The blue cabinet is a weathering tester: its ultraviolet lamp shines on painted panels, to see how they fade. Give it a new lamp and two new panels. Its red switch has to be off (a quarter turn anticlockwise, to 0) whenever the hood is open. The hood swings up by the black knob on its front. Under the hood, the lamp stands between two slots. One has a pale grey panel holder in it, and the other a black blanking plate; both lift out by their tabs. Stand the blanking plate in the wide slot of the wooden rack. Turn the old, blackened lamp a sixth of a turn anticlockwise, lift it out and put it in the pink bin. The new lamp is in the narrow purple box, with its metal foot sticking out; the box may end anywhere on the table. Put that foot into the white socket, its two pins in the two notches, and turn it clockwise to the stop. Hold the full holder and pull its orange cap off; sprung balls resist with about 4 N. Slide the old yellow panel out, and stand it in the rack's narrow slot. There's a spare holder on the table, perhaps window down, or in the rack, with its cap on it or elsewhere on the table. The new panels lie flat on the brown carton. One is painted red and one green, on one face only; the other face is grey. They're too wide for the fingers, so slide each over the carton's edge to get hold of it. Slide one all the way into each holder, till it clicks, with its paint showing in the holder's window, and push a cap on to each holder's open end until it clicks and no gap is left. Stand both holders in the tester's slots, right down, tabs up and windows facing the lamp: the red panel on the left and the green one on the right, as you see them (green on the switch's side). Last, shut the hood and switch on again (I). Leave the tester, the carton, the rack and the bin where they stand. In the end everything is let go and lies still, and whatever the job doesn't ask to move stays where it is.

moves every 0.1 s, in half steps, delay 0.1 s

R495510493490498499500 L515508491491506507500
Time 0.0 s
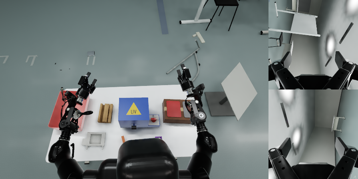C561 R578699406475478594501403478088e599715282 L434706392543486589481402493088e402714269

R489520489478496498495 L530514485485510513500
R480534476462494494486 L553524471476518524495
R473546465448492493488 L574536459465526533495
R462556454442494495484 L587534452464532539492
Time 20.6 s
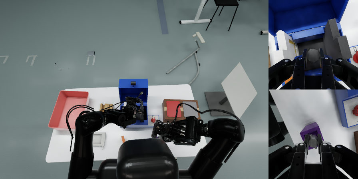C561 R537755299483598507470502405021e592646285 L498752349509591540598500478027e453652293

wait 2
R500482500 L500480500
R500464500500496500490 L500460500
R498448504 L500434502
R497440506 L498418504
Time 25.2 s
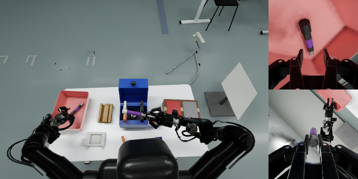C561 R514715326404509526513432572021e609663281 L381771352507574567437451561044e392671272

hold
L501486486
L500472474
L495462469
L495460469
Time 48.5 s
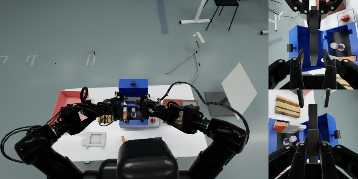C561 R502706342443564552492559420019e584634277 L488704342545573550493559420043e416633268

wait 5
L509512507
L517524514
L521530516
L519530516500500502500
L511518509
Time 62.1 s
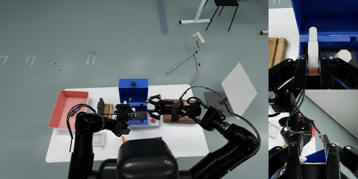C561 R510691329404521516501564423044e610656276 L482755350500580560600501499019e453652293

hold
L500502496
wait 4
L500484498
L500464498
L502434500
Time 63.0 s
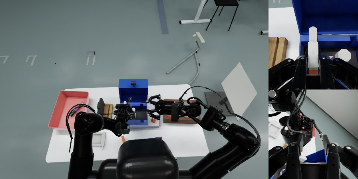C561 R510691329404521516501564423044e610656276 L481754350500581559600501499019e452650292

L502416502
Re510516499 L502406502e491434451
Re510518499 L502404502502500496490e493434445
L485424487488496477490
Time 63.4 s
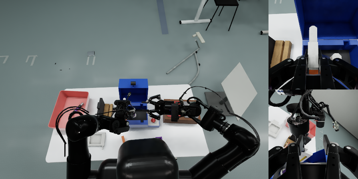C561 R510691329404521516501564423044e611657276 L481739349500582558600501499019e447640285

L469444469474490457490
L456464458469486449490
L458474454469484447490e376500454
L466482457469482445490e390514457
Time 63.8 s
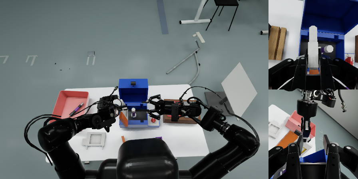C561 R510691329404521516501564423044e611659276 L476730340521589541596473508019e428634277

Re506512499 L477482464471482445490
Re508514499 L491482473471482445490
L498482482471480445490
R507504489500506496500 L505478488473478445490
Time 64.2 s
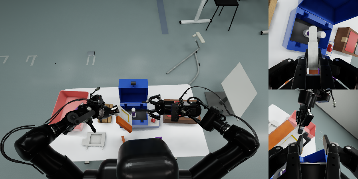C561 R510691329404521516501564423044e612660275 L474727332552582525577443528019e410639270

R516510477501512494500 L507478491471478447490
R527522470499510492500 L511476495471478447490
R537538469497510490500 L508476499471478447490e464544497
R521530492494494495500 L510474501471478447490e468544499
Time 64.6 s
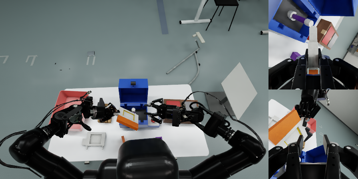C561 R514695325406527523499564423044e615660271 L477722329576562519545428552019e401646268

R499516512492478503500 L512472503471478447490
R482514518496486502500 L512472505471480449490
R471514509 L512474505470482451490
R478508500 L510478505477486464490
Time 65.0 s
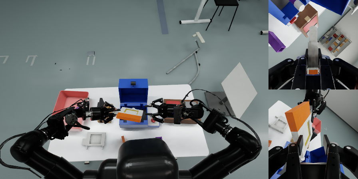C561 R514699326405527515505561421044e614661274 L480715329592534522508432573019e397653269

R490504497 L506486503484490476490e486528499
R496500498 L506490501493496487490e488522497
Re502510502 L500494502499498494490
Re502510502 L502494502
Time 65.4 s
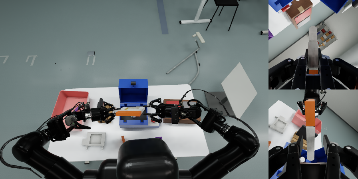C561 R512699326405528514506561421044e613661275 L481713330594523524494439579019e395658270

L502492502
L502494502
L502494502
L502492502
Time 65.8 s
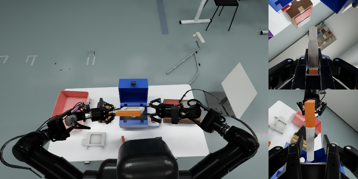C561 R512699326405527514506561421044e613662276 L481713330594523524494439579019e395658270

L502492500
L502492500
L502492502
L502492502
L504492502
L504492500
L502492500
L502492500
L502492502
L502492502
L502492502
L504492500
L504492500
L502494500
L502494502
L502494502
L502494500
L502494500
L502494500
R502506502500496504500 L502494500
R504512504499494506500 L502494500
R503516508499494506500 L502494500
R503516508501494506500 L502496500
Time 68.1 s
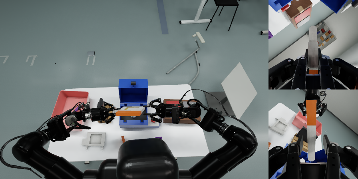C561 R512700326404524511506562422044e613663277 L481713330594522524494439579019e395658270

R503512506
R502508502
hold
hold
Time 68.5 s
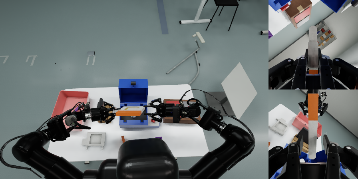C561 R513702327403522510507562422044e612665279 L481713330594522524494439579019e395658270

hold
R488502501
R480504502
R472506499498500498500
R468506501
R468502499e493514515
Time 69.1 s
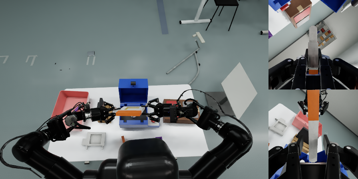C561 R509703328403523510506561421044e610666281 L481712330594522525494439579019e395658270

R472502499e495518514
R484500498
R494498499
R498498500500500500460
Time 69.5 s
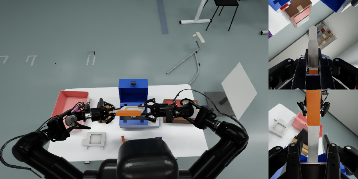C561 R505704328403523510507562421044e609667283 L481712330594522525494439579019e395658270

R498498500500500500460
R498498500500500500470
R498498500500500500482
R498498500500500500482
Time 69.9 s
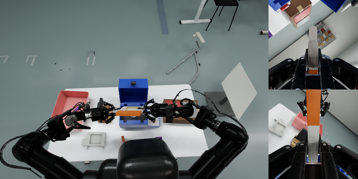C561 R505704328403524510507561421019e609667283 L481712330594522525493439579019e395658270

R498498500500500500482
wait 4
L500500500500500500520
L500500500500500500520
L500502500500500500516
L498506500
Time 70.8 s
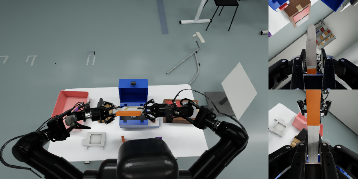C561 R505704328403524510507561421019e609667283 L481712330595521525493438578036e395658269

L498506500
L498506500
L498506498
L498506498
L498504498
L480500494
L461494488
R496502518493506507490 L451490489
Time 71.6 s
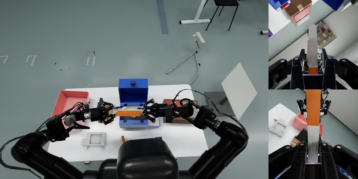C561 R505704328403524510507561421019e609668283 L479711329595521524494439579038e394658268

R495504536489514515490 L451488489
R489518555477524526490 L470494495e481512472
R483522573467532535490e487570527 L488502499e487516485
R488522567458534536490e490578519 L499510490
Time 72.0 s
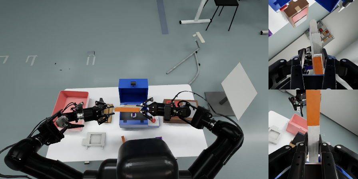C561 R502705334402511517491551415022e607673286 L471708329594520527491438578039e391658262

R489516551454532538478 L503512484498506504500
R495516512450520535478 L501506494
R496516480447510533482 L500504498
R505504468445504531482
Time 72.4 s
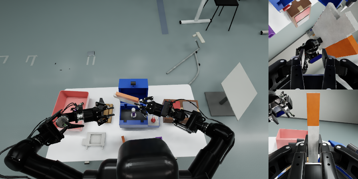C561 R502707344407495536463513408020e607685288 L472709328595521525494438579039e390659262

R512500463443500529482e527532468
R516496461443498529490e529526465
R518490460443496529490
R516490459445492527490 Le494510495
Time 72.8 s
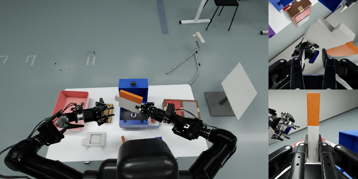C561 R505707339409491540465466413019e611690282 L472709328595522524494438579039e390660262

R514490459445492529490 Le494512495
R514490463445490529490 L496502500
R514490463445486531490 L496502500
R511490469449484533490 L488504503507496507500
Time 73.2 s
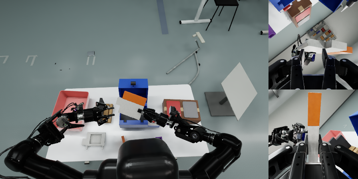C561 R508706333409488539481427434019e615690278 L472709327595522524494438579039e389661261

R507494469449484533490 L477506506515494515500
R502498474449484533490 L468496521528496527500
R496498476450480537490e495552485 L464488537541498534500
R486502481452480538490e487568489 L476456546549504535500
